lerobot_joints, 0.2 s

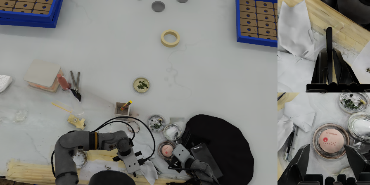R joints 6 -75 22 -14 43 7 33, 220 -180 38, 39 58 -71, 82 -57 -2, 59. L joints -73 35 -88 -7 -17 9 -67, 153 -17 33, -45 -28 -85, -53 85 0, 10. Camera 39 -40 1030, 42 2 -91, 11 -99 2
{"right_j1.pos": 6.2, "right_j2.pos": -74.7, "right_j3.pos": 22.0, "right_j4.pos": -13.5, "right_j5.pos": 43.0, "right_j6.pos": 6.6, "right_j7.pos": 32.9, "right_grip.pos": 73, "left_j1.pos": -73.3, "left_j2.pos": 35.4, "left_j3.pos": -87.5, "left_j4.pos": -6.7, "left_j5.pos": -16.8, "left_j6.pos": 8.5, "left_j7.pos": -66.8, "left_grip.pos": 12}

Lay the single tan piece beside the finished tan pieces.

{"right_j1.pos": 3.5, "right_j2.pos": -77.7, "right_j3.pos": 22.0, "right_j4.pos": -10.7, "right_j5.pos": 40.0, "right_j6.pos": 3.0, "right_j7.pos": 41.5, "right_grip.pos": 72, "left_j1.pos": -72.2, "left_j2.pos": 38.6, "left_j3.pos": -84.2, "left_j4.pos": -4.5, "left_j5.pos": -21.2, "left_j6.pos": 7.3, "left_j7.pos": -66.9, "left_grip.pos": 5}
